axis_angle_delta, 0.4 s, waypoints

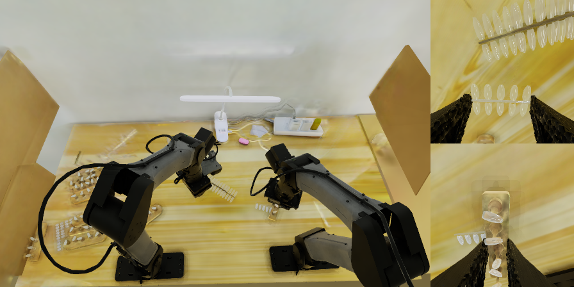R 163 -176 43, 0 1 -100, -46 -89 -1, 22. L 233 94 46, -1 1 -100, -82 -57 1, 65. Camera -104 35 828, 54 -2 -84, -5 -100 -1

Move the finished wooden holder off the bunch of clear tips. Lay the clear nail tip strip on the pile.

right position: -1.7 -3.7 -0.7; rotation: -0.21 0.46 0.86 2.4; gripper: 1.0
left position: 0.7 -5.7 0.6; rotation: 0.02 0.00 1.00 13.6; gripper: 5.1
